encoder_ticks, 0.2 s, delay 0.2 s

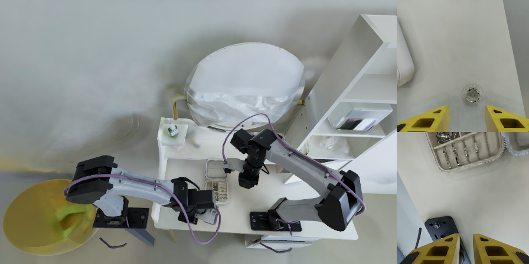R joints 41 73 59 -81 -11 -32, 111 -171 130, -20 9 -98, 93 -29 -22, 11. L joints -88 89 50 -38 0 18, 14 12 42, 1 -24 -97, -96 26 -8, 30. Camera -191 19 896, 57 -1 -82, 2 -100 3
2517,2883,2722,1125,1918,1689,11,1051,3056,2622,1612,2046,2256,30

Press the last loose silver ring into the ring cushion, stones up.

2510,2875,2723,1109,1901,1687,12,1064,3075,2613,1636,2083,2250,32
